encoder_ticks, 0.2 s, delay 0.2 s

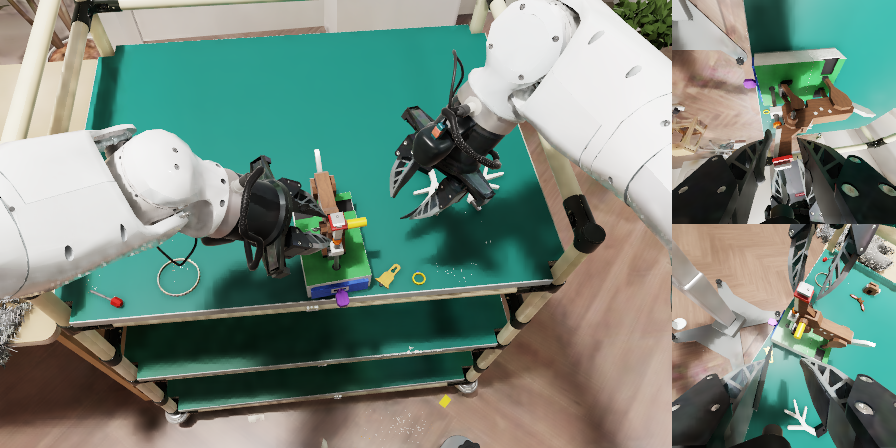R joints 3 -71 -23 -33 45 -25 83, 545 -119 166, -13 45 -88, 85 50 13, 42. L joints -22 -69 56 -78 91 6 30, 523 -11 162, 20 -68 -71, 98 12 17, 33. Camera 179 6 746, 51 -5 -86, -9 -100 1
2081,1245,1791,1671,2561,1763,2988,42,1797,1258,2683,1160,3082,2118,2388,33

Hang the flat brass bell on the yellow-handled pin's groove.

2025,1161,1752,1779,2506,1675,2996,43,1796,1258,2683,1159,3082,2117,2388,34
